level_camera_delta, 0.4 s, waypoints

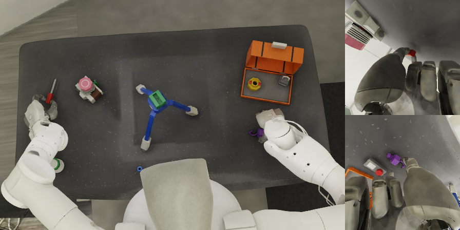R 331 1476 309, 14 98 -16, -11 -15 -98, 51, tips -53 -67 198, -50 -127 197, -23 -77 97, -4 -81 91, 15 -88 82. L -477 1513 439, 16 80 58, -95 -3 31, 15, tips -41 85 194, -40 109 194, -21 75 100, -1 76 94, 18 83 84. Camera 1538, 0 97 24, 100 0 0

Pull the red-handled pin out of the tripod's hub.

R500501499500500501502t500499500i501502500 L500506500500500500485
